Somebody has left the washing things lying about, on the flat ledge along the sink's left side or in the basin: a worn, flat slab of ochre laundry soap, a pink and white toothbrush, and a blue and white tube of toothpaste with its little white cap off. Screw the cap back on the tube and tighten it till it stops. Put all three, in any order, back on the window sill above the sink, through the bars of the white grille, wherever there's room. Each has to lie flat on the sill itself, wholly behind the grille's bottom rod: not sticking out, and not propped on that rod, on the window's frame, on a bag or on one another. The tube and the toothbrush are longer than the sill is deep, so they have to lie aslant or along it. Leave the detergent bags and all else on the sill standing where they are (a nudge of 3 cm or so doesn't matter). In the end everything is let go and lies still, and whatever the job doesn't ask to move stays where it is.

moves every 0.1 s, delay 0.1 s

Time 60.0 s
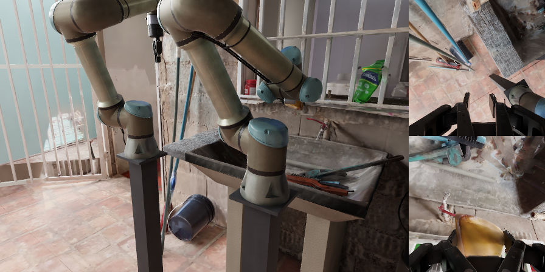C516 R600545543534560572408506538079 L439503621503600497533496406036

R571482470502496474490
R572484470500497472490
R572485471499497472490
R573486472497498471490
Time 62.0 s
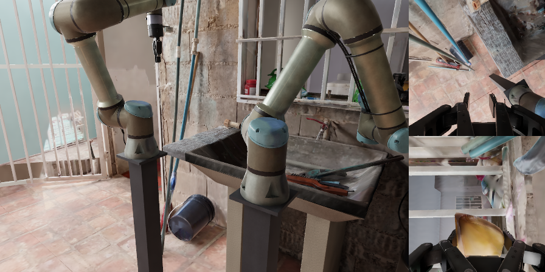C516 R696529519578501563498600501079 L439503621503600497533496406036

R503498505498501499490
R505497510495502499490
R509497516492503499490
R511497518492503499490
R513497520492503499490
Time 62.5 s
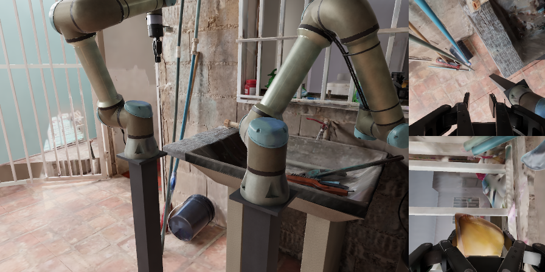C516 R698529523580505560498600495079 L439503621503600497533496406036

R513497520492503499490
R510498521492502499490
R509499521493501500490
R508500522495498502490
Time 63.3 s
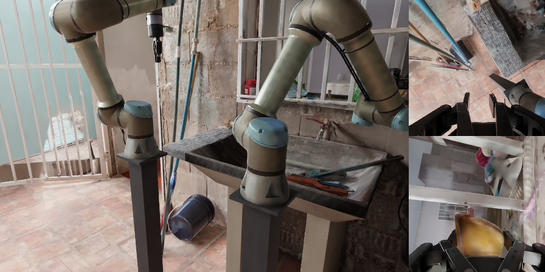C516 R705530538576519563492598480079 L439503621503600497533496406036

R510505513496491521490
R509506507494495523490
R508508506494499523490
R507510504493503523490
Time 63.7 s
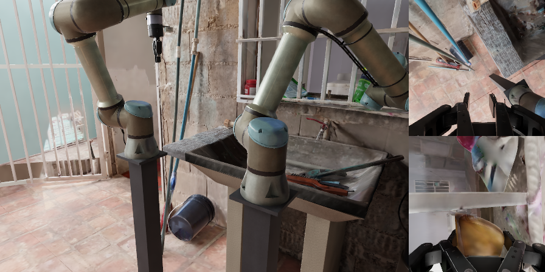C516 R709532543561541568469591473079 L439503621503600497533496406036

R506511504492505523490
R504513503491508522490
R504513503491509522490
R503517503491511521490
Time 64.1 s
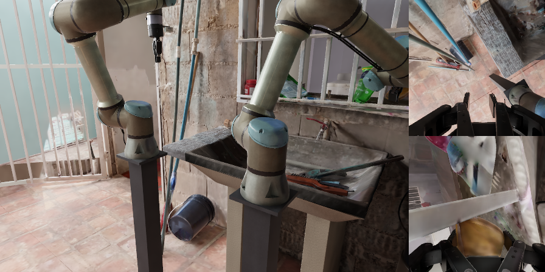C516 R711537544550564558442575468079 L439503621503600497533496406036

R504518502490511520490
R503521502491512517490
R503519501491511514490
R502514501494507508490
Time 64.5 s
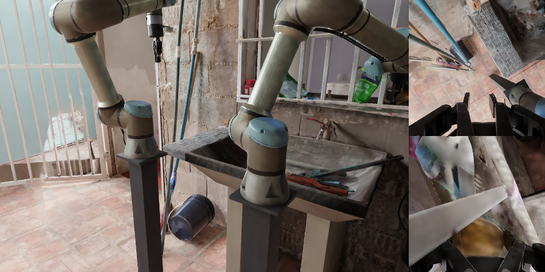C516 R712543545540581543422555470079 L439503621503600497533496406036

R501509501496504505490
R500504500
R500502500
R500500500500500500514
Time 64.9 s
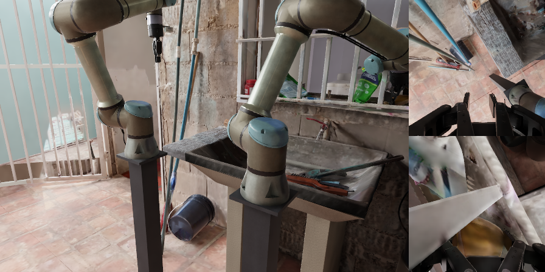C516 R712546545537585538417549472079 L439503621503600497533496406036

R500500500500500500508
R500500500500500500508
hold
hold
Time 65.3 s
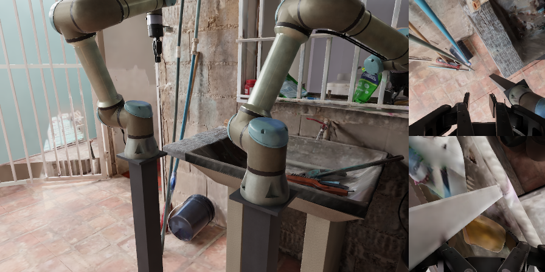C516 R712546545537585538417549472087 L439503621503600497533496406036

hold
R499496498
R498491495
R497485492
R498482490500500498500
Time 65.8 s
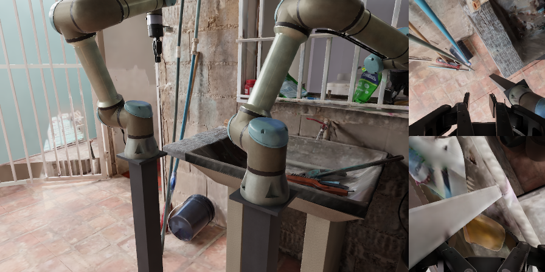C516 R712545544537585538417549472087 L439503621503600497533496406036

R500485488497498491486
R502490486495496485486
R504495485494495480472
R504496487494494479485
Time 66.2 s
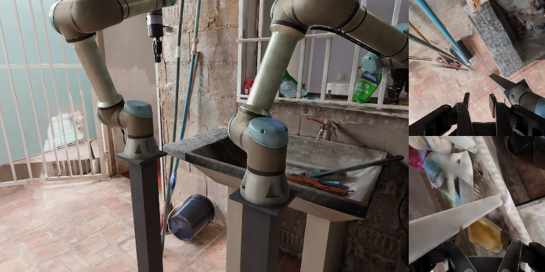C516 R712540540546581536425557467072 L439503621503600497533496406036

R504497487494495479474
R504497487494495480488
R503498490496497486485
R502498493497498491500
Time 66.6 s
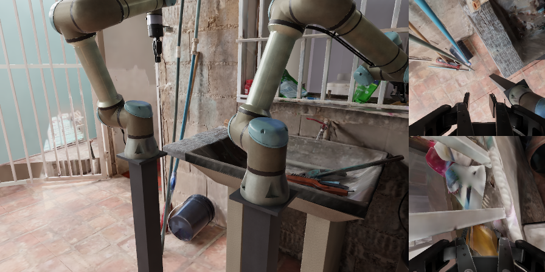C516 R713539536563570534443571458045 L439503621503600497533496406036

R501500497498499497500
hold
hold
hold
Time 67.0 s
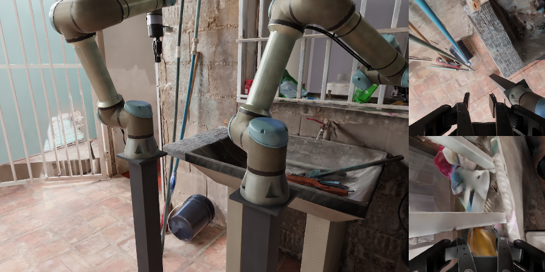C516 R714539534566567533448573456041 L439503621503600497533496406036

hold
R503504501
R506508503
R506510506501499502500
R502508508501497503500
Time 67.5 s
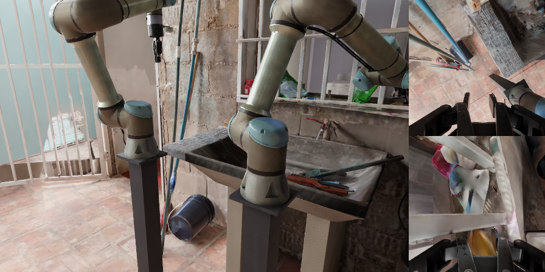C516 R715541535566568533447573456041 L439503621503600497533496406036

R497506510501495506500
R495505510500494507500
R494505511500494509500
R494504511500494509500
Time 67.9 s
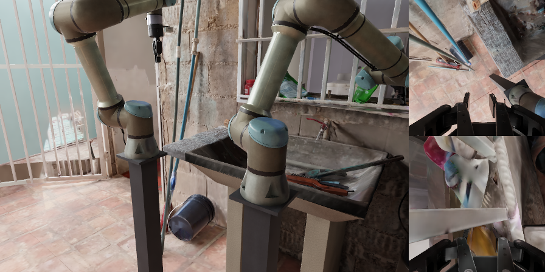C516 R714543538559572537445569453041 L439503621503600497533496406036

R494504510500495509500
R493504510499495508500
R494504508499496506500
R495503508499497505500
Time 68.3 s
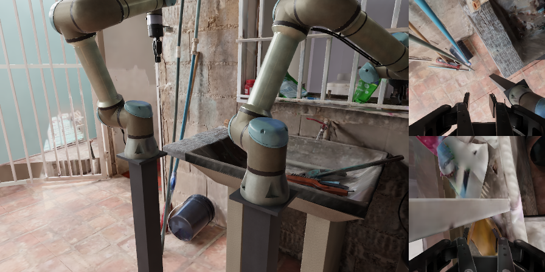C516 R712545542548578540441563449041 L439503621503600497533496406036

R498502504500499503500
R499501503
hold
hold
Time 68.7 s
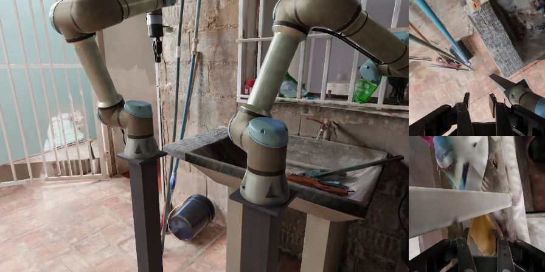C516 R711545543545580541440560448041 L439503621503600497533496406036

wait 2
R497493498
R494487495
R491478492
R491476490
R492478492
R493483493
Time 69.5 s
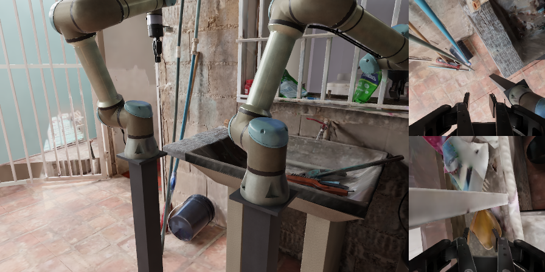C516 R708539541544580541440560448041 L439503621503600497533496406036

R496491496
R498495497
hold
hold
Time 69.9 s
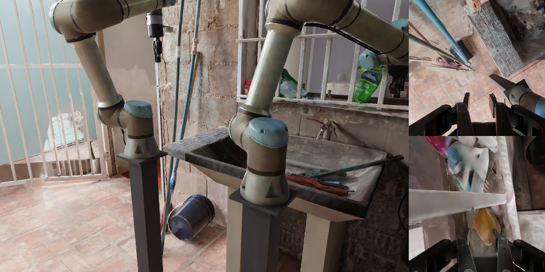C516 R707535540545580541440560448041 L439503621503600497533496406036

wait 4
R494499493
R488497487
R477492474
R471489467
R465488461
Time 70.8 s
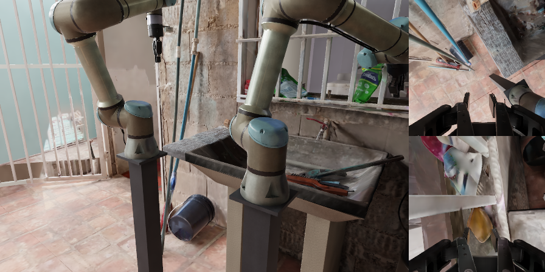C516 R702534534544580541440560448041 L439503621503600497533496406036

R463488461
R459487464500500500520
R456487467500500500520
R456488473500500500537
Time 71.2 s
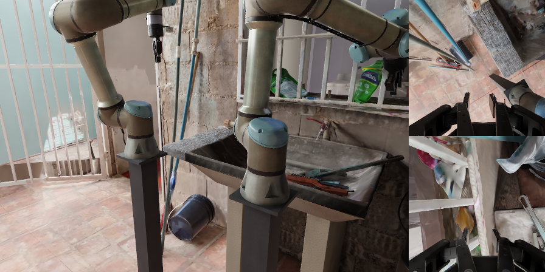C516 R688529520544580541439560448050 L439503621503600497533496406036

R459489476500500500523
R470492483500500500525
R479494489500500500513
R491498495500500500507
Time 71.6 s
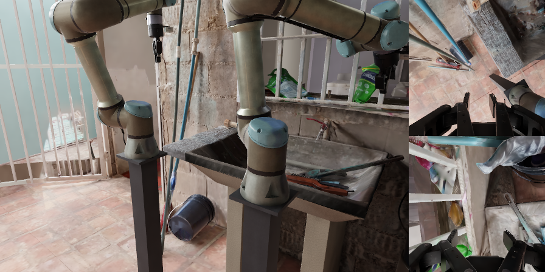C516 R674525512544580541439560448084 L439503621503600497533496406036

R496499498
hold
hold
hold
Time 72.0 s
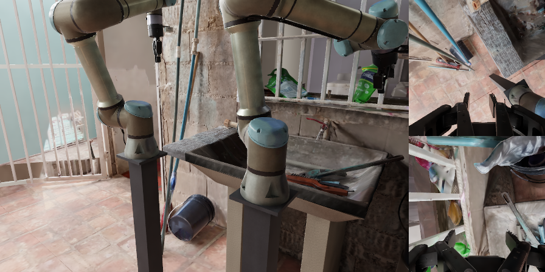C516 R672525511544580541440560448087 L439503621503600497533496406036

hold
hold
hold
hold
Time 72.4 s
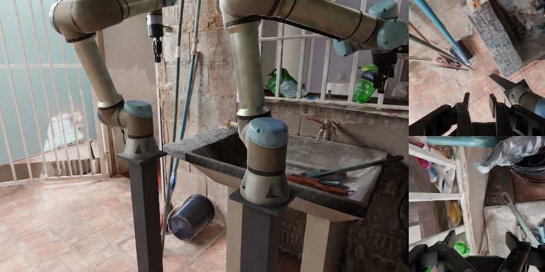C516 R673525511545580541440560448087 L439503621503600497533496406036

hold
hold
hold
hold
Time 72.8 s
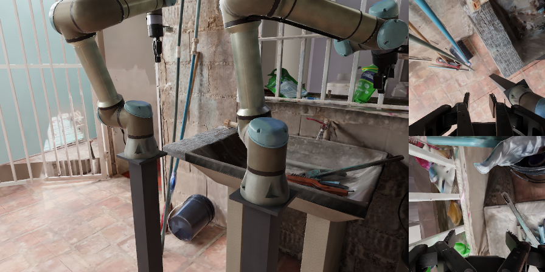C516 R673525511545580541440560448087 L439503621503600497533496406036

hold
hold
hold
hold
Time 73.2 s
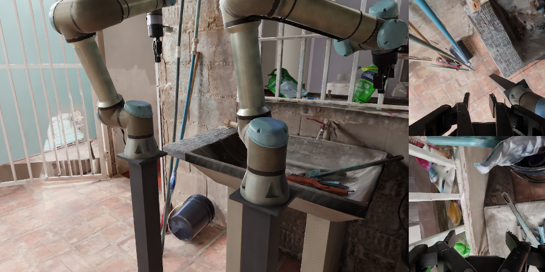C516 R673525511545580541440560448087 L439503621503600497533496406036

done
